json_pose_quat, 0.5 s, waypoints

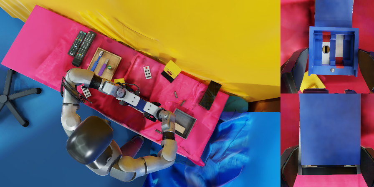R 265 -71 17, -11 57 -81, 99 16 -2, 66. L 244 43 78, 11 -35 -93, -98 -19 -4, 64. Camera 184 -74 1131, 11 8 -99, 62 -78 0
{"right": {"position": [0.265, -0.071, 0.017], "rotation": [0.241, -0.618, -0.724, -0.191], "gripper": 0.066}, "left": {"position": [0.244, 0.043, 0.078], "rotation": [0.100, 0.755, -0.630, 0.154], "gripper": 0.064}}

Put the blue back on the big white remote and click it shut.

{"right": {"gripper": 0.026}, "left": {"position": [0.248, 0.043, 0.073], "rotation": [0.098, 0.755, -0.629, 0.159], "gripper": 0.023}}
